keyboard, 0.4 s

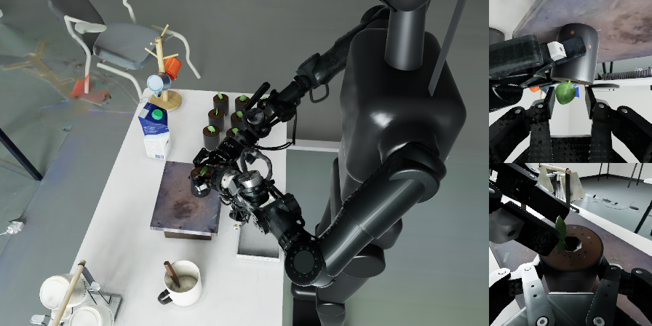R -132 930 773, -65 31 -69, -73 -1 68, 63. L -113 872 768, -51 54 67, -79 3 -62, 43. Camera 1057, 0 73 68, 100 0 0

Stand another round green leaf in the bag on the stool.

R> x11 L> d14 r22 s18
